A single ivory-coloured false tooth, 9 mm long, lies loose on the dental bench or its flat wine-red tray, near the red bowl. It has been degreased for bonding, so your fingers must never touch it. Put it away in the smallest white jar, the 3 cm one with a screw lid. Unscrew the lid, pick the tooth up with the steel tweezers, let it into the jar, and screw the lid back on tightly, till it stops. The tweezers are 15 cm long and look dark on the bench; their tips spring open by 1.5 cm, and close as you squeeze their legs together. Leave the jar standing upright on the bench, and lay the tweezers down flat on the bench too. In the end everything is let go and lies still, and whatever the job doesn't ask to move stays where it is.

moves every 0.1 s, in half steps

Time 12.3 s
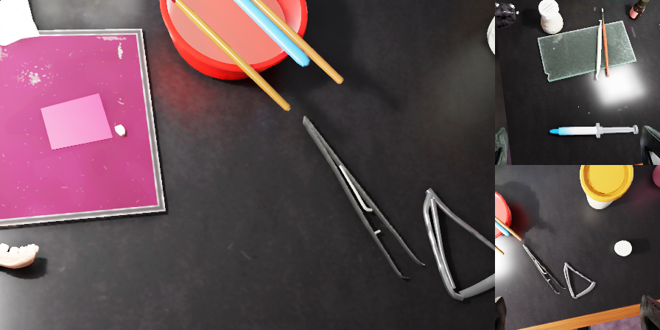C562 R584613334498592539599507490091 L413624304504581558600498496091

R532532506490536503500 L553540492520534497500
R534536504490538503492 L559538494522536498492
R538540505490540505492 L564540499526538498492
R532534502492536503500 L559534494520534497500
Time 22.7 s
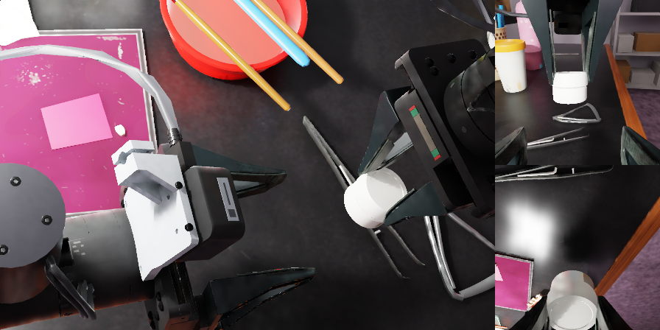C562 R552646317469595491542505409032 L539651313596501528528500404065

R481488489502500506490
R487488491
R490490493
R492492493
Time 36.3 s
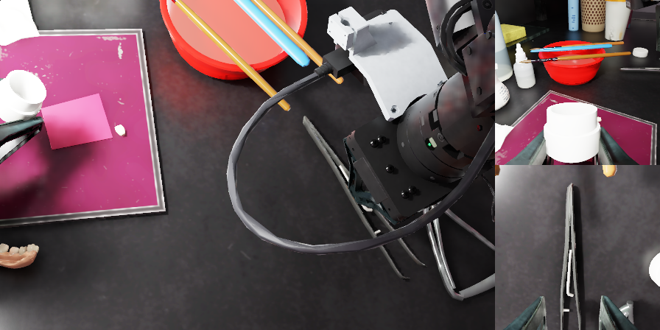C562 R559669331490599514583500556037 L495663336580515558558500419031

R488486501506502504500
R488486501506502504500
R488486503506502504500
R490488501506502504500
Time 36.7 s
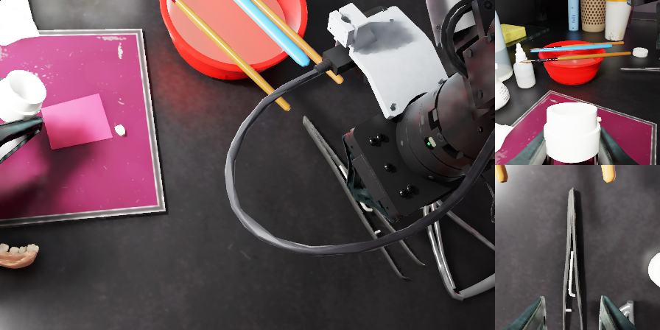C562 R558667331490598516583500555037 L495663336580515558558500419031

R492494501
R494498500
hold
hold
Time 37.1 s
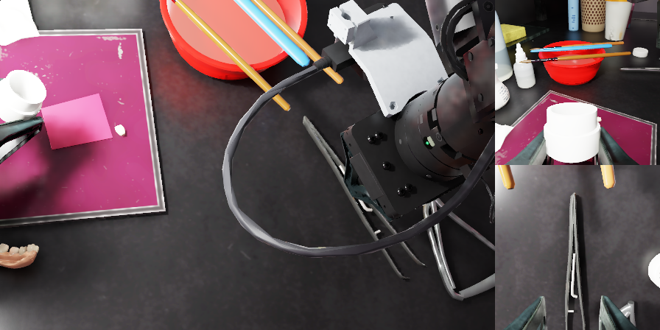C562 R558667331489598517584500554037 L495663336580515558558500419031

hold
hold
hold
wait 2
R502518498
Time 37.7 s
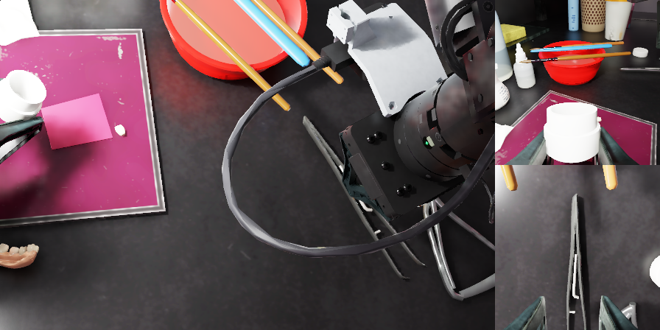C562 R558667331488598518584500555037 L495663336580515558559500419031

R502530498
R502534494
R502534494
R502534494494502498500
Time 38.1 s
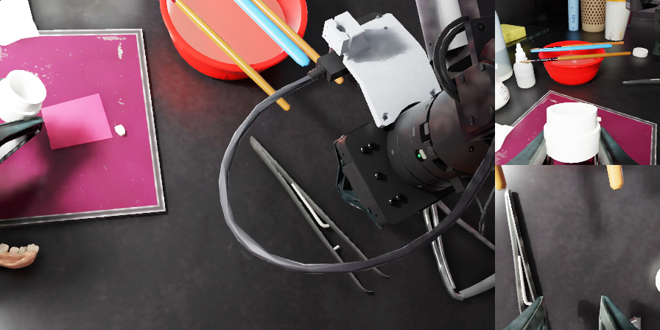C562 R557671331488597520584499555037 L495663336580515558559500419031

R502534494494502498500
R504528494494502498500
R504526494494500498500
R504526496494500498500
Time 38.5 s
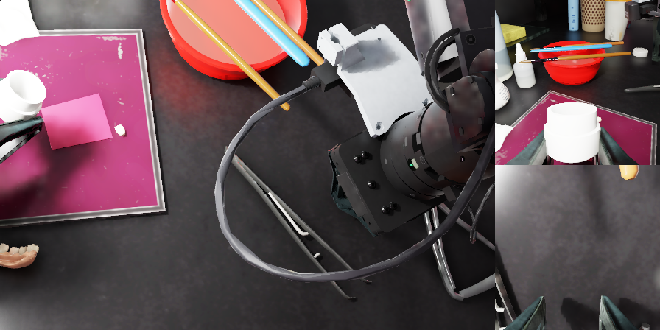C562 R557674331488597520584499554037 L495663336580515558559500419031

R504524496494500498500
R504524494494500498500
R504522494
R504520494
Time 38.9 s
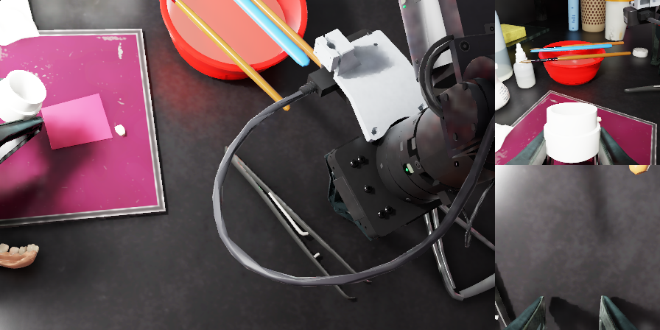C562 R557676331488597519584500554037 L495663336580515558559500419031

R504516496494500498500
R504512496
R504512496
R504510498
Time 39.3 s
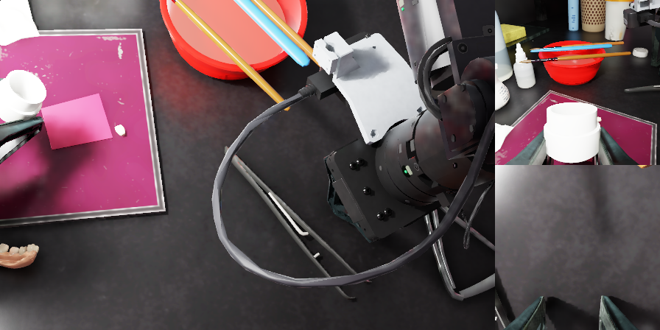C562 R557676331488598519584500554037 L495663336580515558559500419031

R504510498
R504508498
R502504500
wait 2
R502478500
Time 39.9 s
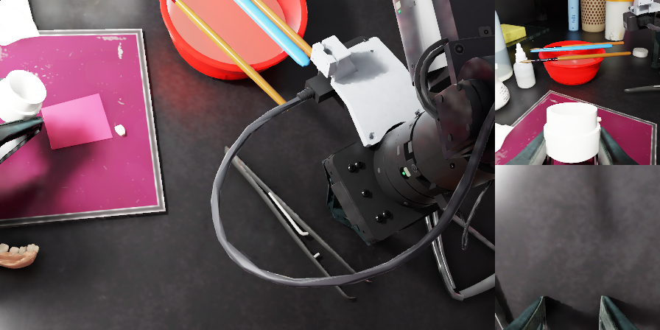C562 R558677330489598517584500554037 L495663336580515558559500419031

R502454500
R480448497502496500500
R457444507512492503500
R450450504514492503500
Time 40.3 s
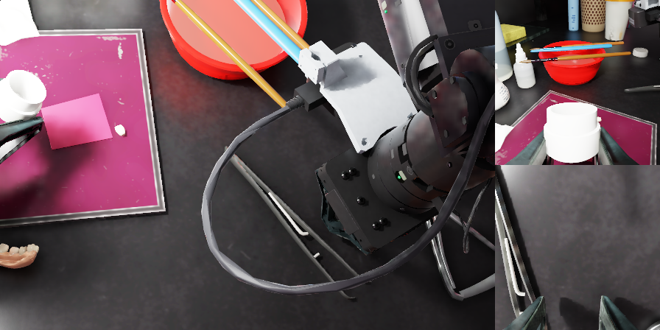C562 R554674326489599513582502558037 L495663336580515558559500419031

R464462505510496501500
R471470508510496501500
R473474508510494501500
R475476508510492501500
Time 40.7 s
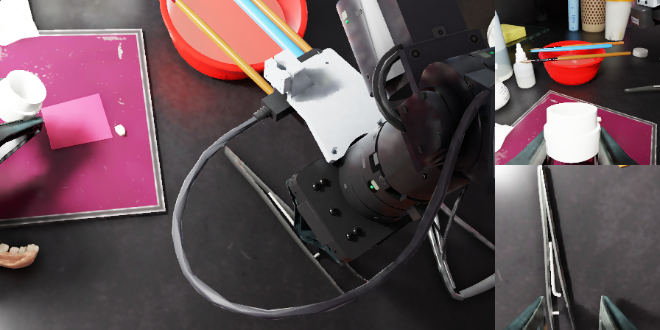C562 R549673324488598512579502562037 L495663336580515558559500419031

R477476510510492501500
R481476511510494501500
R481478511510494501500
R481478511510494501500
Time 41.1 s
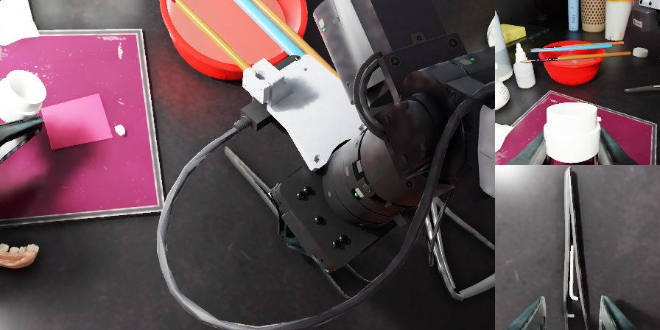C562 R546673322487598511576502565037 L495663336580515558559500419031

R481478511510494501500
R487478513510496501500
R491478515510498501500
R495478518510500501500
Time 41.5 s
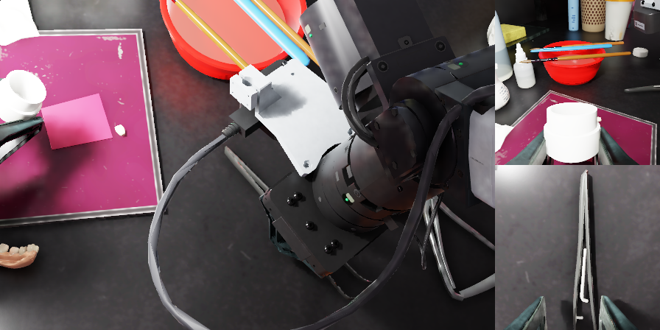C562 R545672322487598511574502567037 L495663336580515558559500419031

R495478518510500501500
R495478518510500501500
R495478518508500503500
R497480518508500503500
R497484514506500500500
R502492506
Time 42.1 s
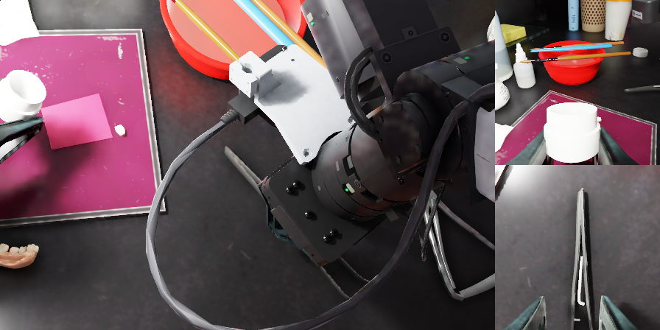C562 R544670324486598515574501567037 L495663336580515558559500419031

R502498504
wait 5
R502512498
R504522498
R506528498
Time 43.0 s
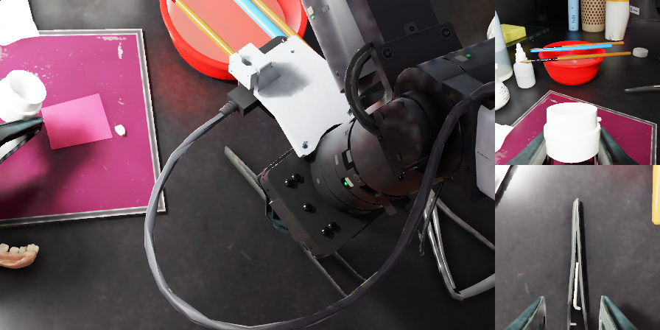C562 R543669326485597517574500567037 L495663336580515558559500419031

R509532491
R511540483492500497500
R512546479490500495500
R512548479490500495500
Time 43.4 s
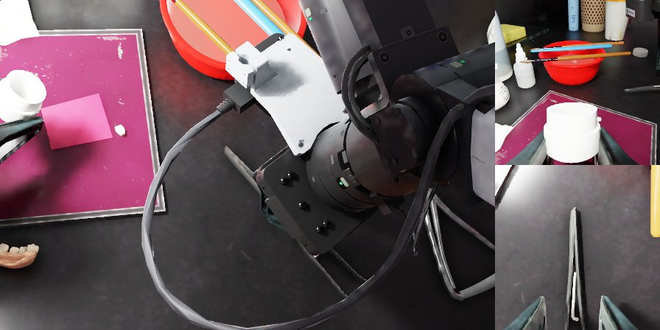C562 R543671326484597519574499567037 L495663336580515558559500419031

R512542479490500495500
R512538479490500495500
R512538479492500495500
R512536479492500495500
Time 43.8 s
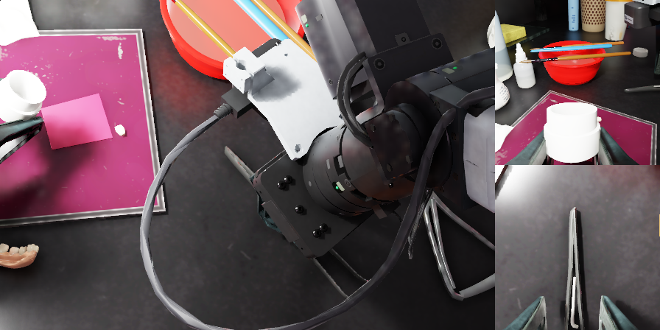C562 R543673326484597519574499567037 L495663336580515558559500419031

R514534479490500495500
R513530481490500495500
R511530481490500497500
R509528481492500497500
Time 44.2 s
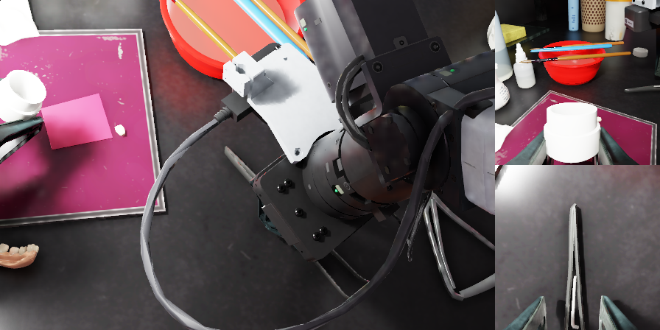C562 R543674326484597518574499567037 L495663336580515558559500419031

R509528481492500497500
R509522483492500497500
R507512490
R504506496
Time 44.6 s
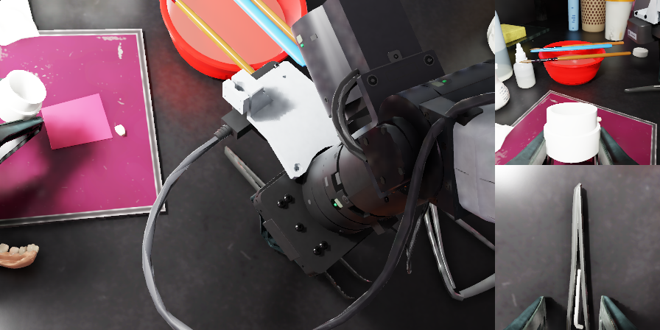C562 R544676324486598515574500567037 L495663336580515558559500419031

R502504498
hold
hold
hold
hold
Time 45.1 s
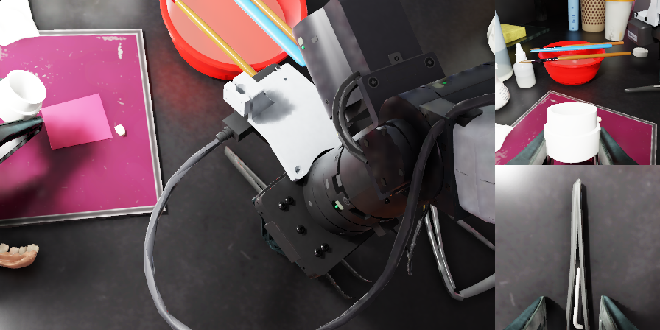C562 R544677324486598515574500567037 L495663336580515558559500419031

R500500500500500500469
R500500500500500500469
R500500500500500500489
hold
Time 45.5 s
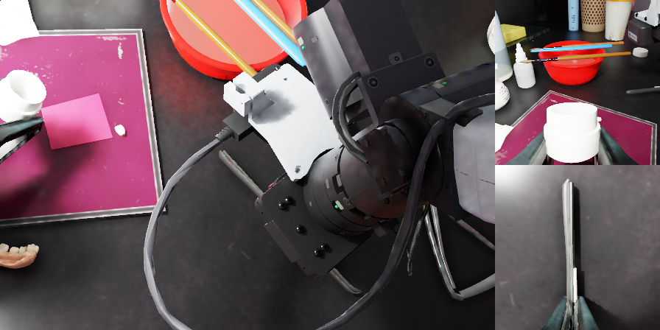C562 R544677324486598515574500567006 L495663336580515558559500419031

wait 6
R500482500
R500464500
R498454500502484500500
R491448509508470503500
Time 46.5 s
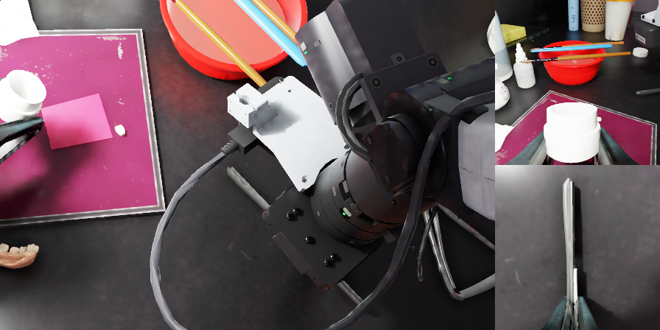C562 R546676320489599510572501570006 L495663336580515558559500419031

R485448519512456507500
R483452519511450509500
R481460515509446509500
R479464513509444509500
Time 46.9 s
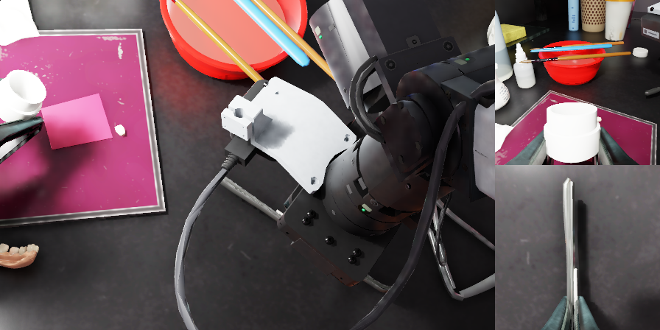C562 R546673320487599507554501584006 L495663336580515558559500419031

R479468513509444509500
R481472511509444509500
R481474509507444509500
R481476509507444509500
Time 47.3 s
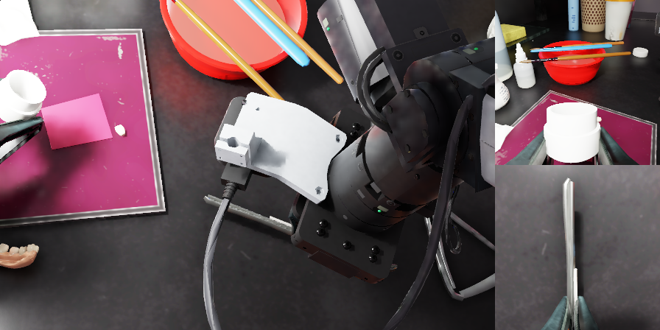C562 R546672320484599504530501595006 L495663336580515558559500419031

R481478509505444508500
R481480507506444506500
R481482507506442506500
R481480507506442506500
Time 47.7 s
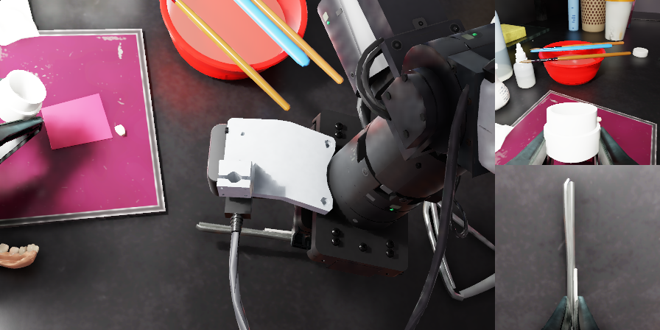C562 R545672319483599500504501600006 L495663336580515558559500419031

R483480507504444506500
R483482507503444508500
R481484509505444508500
R483488507505444508500
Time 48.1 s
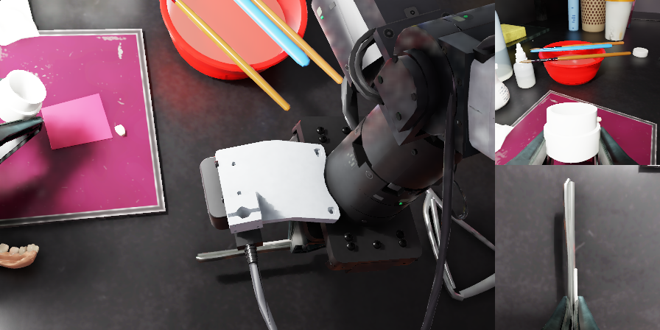C562 R545672318483598494477502597006 L495663336580515558559500419031

R484490505503444508500
R484494505504444506500
R483496507504444506500
R483496507504444506500
